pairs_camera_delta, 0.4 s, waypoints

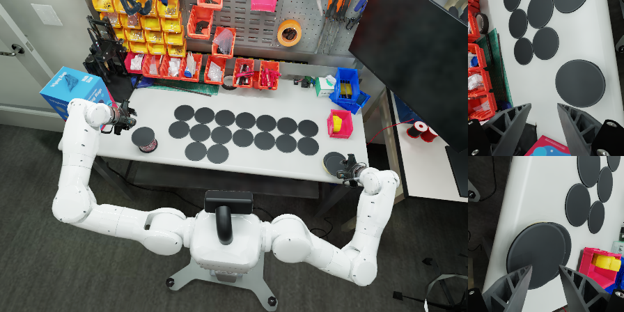R 504 50 1249, -10 -14 99, -12 -98 -15, 32. L -445 -162 1193, 18 -3 98, -32 94 9, 32. Camera 1202, 2 -48 -88

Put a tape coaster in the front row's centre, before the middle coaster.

R: position x=+5 y=+43 z=+6 rotation rx=+8.3 ry=-1.1 rz=+1.4 grip=+1 | L: position x=+0 y=+0 z=+0 grip=+1
